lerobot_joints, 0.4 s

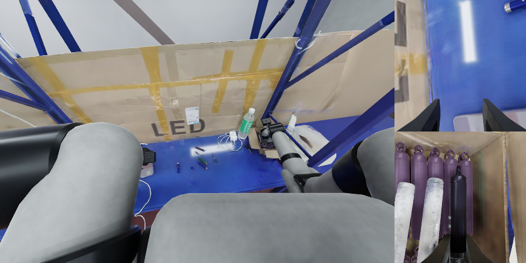R joints -9 16 3 -83 -4 58 -1, 585 -383 46, 48 -34 -81, -6 -93 36, 11. L joints -17 93 -53 -116 -7 -12 0, 407 293 133, 58 -42 -69, -78 -6 -62, 32. Torso joints 696. Base. Camera 66 62 652, 70 1 -72, 0 -100 -1
{"right_j1.pos": -9.2, "right_j2.pos": 16.0, "right_j3.pos": 3.3, "right_j4.pos": -82.5, "right_j5.pos": -4.0, "right_j6.pos": 57.9, "right_j7.pos": -0.5, "right_grip.pos": 13, "left_j1.pos": -16.7, "left_j2.pos": 93.3, "left_j3.pos": -53.2, "left_j4.pos": -115.7, "left_j5.pos": -7.3, "left_j6.pos": -11.8, "left_j7.pos": -0.2, "left_grip.pos": 35, "t1.pos": 696.0, "forward.pos": 0.0, "left.pos": 0.0, "turn_left.pos": 0.0}

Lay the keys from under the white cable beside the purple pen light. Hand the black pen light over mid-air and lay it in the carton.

{"right_j1.pos": -10.3, "right_j2.pos": 15.4, "right_j3.pos": 3.5, "right_j4.pos": -79.6, "right_j5.pos": -4.6, "right_j6.pos": 56.0, "right_j7.pos": -0.8, "right_grip.pos": 29, "left_j1.pos": -16.7, "left_j2.pos": 93.3, "left_j3.pos": -53.2, "left_j4.pos": -115.7, "left_j5.pos": -7.3, "left_j6.pos": -11.8, "left_j7.pos": -0.2, "left_grip.pos": 36, "t1.pos": 696.0, "forward.pos": 0.0, "left.pos": 0.0, "turn_left.pos": 0.0}
